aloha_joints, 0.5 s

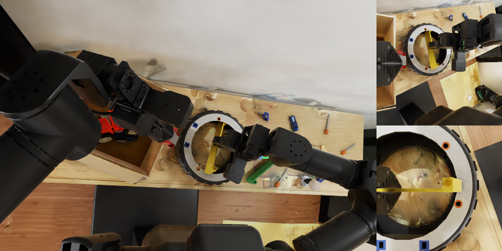R joints -110 -60 118 -134 -1 4 76, 314 -149 99, -1 0 -100, 34 94 0, 5. L joints 6 137 29 -111 85 10 -77, 314 113 419, -20 -54 -82, -94 34 0, 0. Camera 277 230 1019, 9 -27 -96, 8 -96 28
[0.105, 2.396, 0.510, -1.933, 1.481, 0.181, -1.347, 0.00, -1.918, -1.043, 2.067, -2.333, -0.013, 0.064, 1.325, 0.05]

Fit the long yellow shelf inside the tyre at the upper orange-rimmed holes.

[0.105, 2.396, 0.510, -1.933, 1.481, 0.181, -1.347, 0.00, -1.913, -1.032, 2.079, -2.321, 0.032, 0.067, 1.317, 0.00]
